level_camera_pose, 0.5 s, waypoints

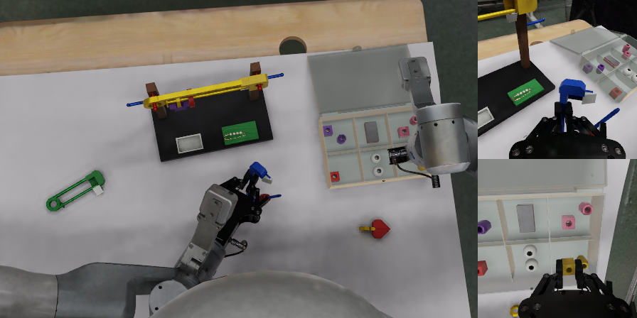R 288 1116 217, 9 99 11, 99 -10 11, 15. L 19 1090 175, 47 36 81, 88 -9 -47, 5. Camera 1190, 0 98 19, 100 0 0
R572779304509599511599490511015 L505773294547536581588491453005

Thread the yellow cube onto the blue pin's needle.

R561766304499599513600501502000 L507772297546531583589491455000
